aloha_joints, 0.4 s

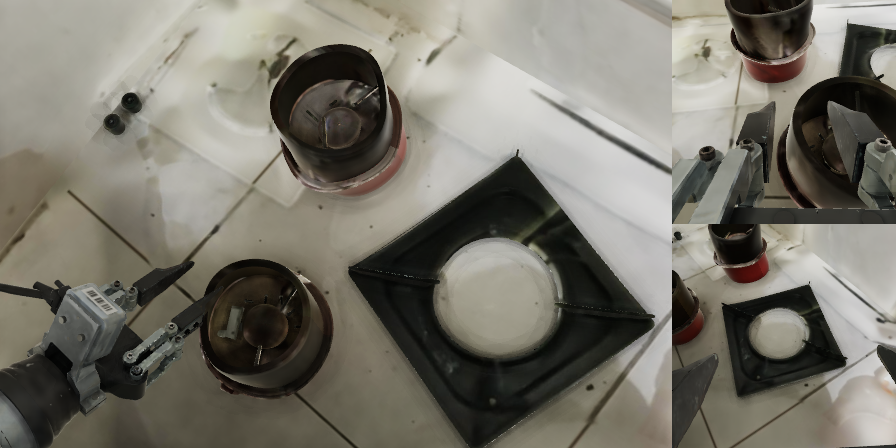R joints -126 54 45 123 20 -8 -20, 247 -244 255, 65 41 -64, 54 -84 0, 101. L joints 102 -69 -17 -104 -3 2 7, 300 109 150, 75 -40 -53, -47 -88 0, 35. Camera 182 -157 861, 25 21 -94, 22 -96 -16
[1.782, -1.199, -0.292, -1.817, -0.059, 0.039, 0.115, 0.34, -2.197, 0.938, 0.783, 2.147, 0.342, -0.145, -0.357, 1.00]

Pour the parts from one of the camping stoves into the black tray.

[1.692, -1.236, -0.260, -1.707, -0.045, 0.020, 0.118, 0.34, -2.197, 0.938, 0.783, 2.147, 0.342, -0.145, -0.358, 1.00]
